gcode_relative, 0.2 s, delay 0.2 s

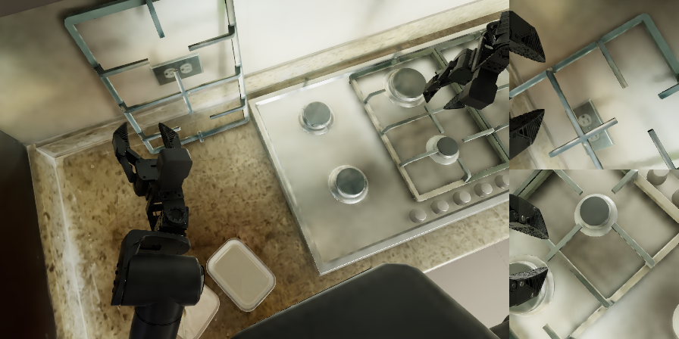R 401 -576 91, 0 0 -100, 71 70 0, 43. L 538 141 215, 98 2 -20, -9 -87 -49, 67. Camera 170 26 812, 30 -11 -95, -35 -94 0

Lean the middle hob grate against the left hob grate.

T1 G91 G1 X0.0 Y0.0 Z0.0 A0.0 B0.0 C0.0 S42.7
T2 G91 G1 X1.1 Y22.2 Z-1.4 A-2.8 B0.1 C1.0 S66.1
